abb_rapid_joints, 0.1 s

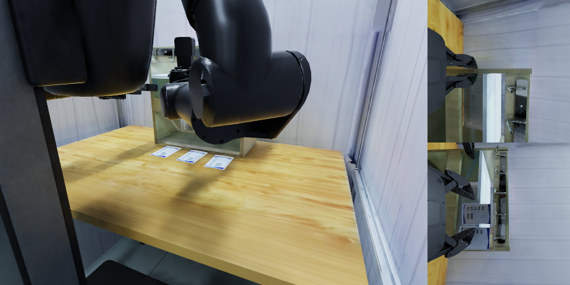R joints 26 -30 34 -131 -1 -5 -36, 386 -95 281, 99 12 7, 12 -99 0, 83. L joints 29 23 -15 -135 13 12 27, 434 179 238, 99 -1 -12, -1 -100 0, 13. Camera -373 -448 329, 87 39 -31, 41 -91 0
T_ROB_R: MoveAbsJ [26.0,-30.3,33.7,-131.4,-1.3,-4.9,-35.7], vmax, fine, tool0;
T_ROB_R: g_MoveTo 83.2;
T_ROB_L: MoveAbsJ [29.0,22.5,-15.1,-134.9,13.0,12.1,26.8], vmax, fine, tool0;
T_ROB_L: g_MoveTo 13.3;

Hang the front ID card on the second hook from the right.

T_ROB_R: MoveAbsJ [26.0,-30.3,33.8,-131.4,-1.2,-4.9,-35.7], vmax, fine, tool0;
T_ROB_R: g_MoveTo 83.7;
T_ROB_L: g_MoveTo 0.0;
